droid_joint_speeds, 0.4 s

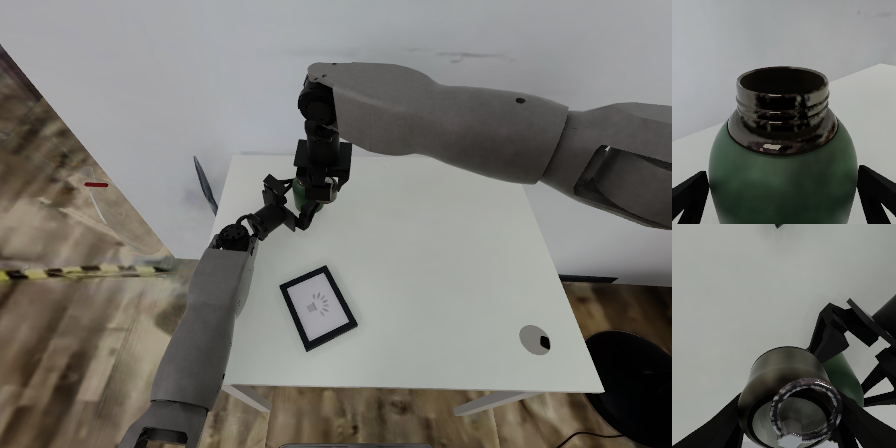R joints -80 -17 91 78 12 23 83, 615 83 166, 1 0 -100, 9 100 0, 53. L joints 9 15 -9 -79 14 -1 37, 691 135 57, 73 -68 -5, -68 -73 0, 89. Torso joints -345. Camera 162 62 681, 57 0 -82, 0 -100 0

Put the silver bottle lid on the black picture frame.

[0.16, -0.13, 0.08, 0.55, 0.12, -0.77, -0.03, 0.87, -0.19, 0.10, 0.10, -0.20, 0.07, 0.02, 0.05, 0.00, 0.000]
